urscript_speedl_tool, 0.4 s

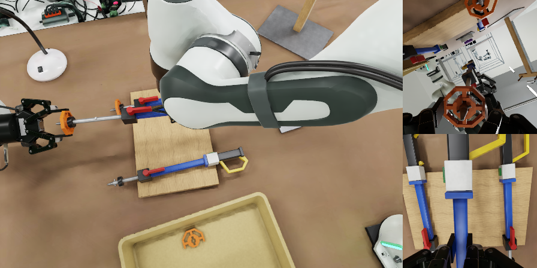R -74 591 294, -12 99 -2, 15 0 -99, 19. L -343 600 261, 99 0 12, -10 -43 89, 59. Camera 778, 0 93 36, 100 0 0

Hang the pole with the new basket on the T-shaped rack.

speedl(in_tool([0.001, -0.001, 0.000, 0.00, 0.00, 0.01]), a=5) # right
rq_move(255) # right
speedl(in_tool([-0.001, 0.001, -0.002, 0.00, 0.01, -0.97]), a=5) # left
rq_move(180) # left
